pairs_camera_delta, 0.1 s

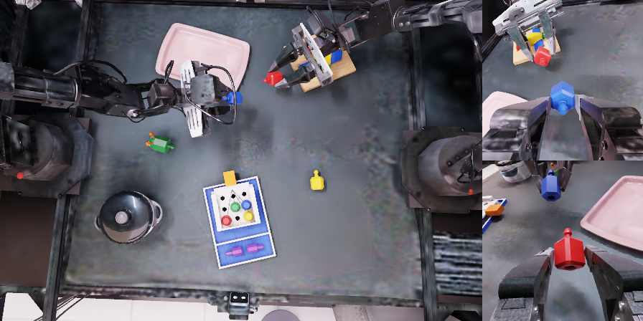R 83 -196 686, -88 44 18, -38 -88 29, 31. L -23 -139 654, 80 -14 58, 15 99 3, 26. Camera 708, 0 -15 -99

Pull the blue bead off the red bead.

R: position x=-1 y=+1 z=-5 rotation rx=+0.5 ry=-0.3 rz=-0.2 grip=-8 | L: position x=+11 y=+9 z=-3 rotation rx=-3.3 ry=-8.6 rz=+3.4 grip=-10
